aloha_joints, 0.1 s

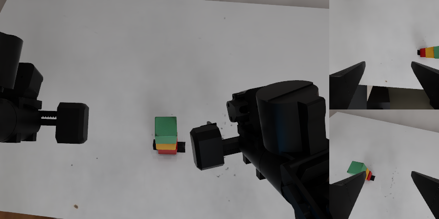R joints 23 75 79 -50 7 6, 337 -128 238, 68 16 -71, 24 -97 1, 86. L joints -9 89 100 -79 -3 -8, 331 207 224, 37 -1 -93, -1 -100 0, 86. Camera 152 -9 660, 44 1 -90, 3 -100 0
[-0.157, 1.552, 1.738, -1.377, -0.052, -0.136, 1.00, 0.406, 1.305, 1.373, -0.868, 0.118, 0.107, 1.00]

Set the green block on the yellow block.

[-0.157, 1.552, 1.738, -1.377, -0.052, -0.136, 1.00, 0.383, 1.276, 1.355, -0.851, 0.097, 0.073, 0.99]
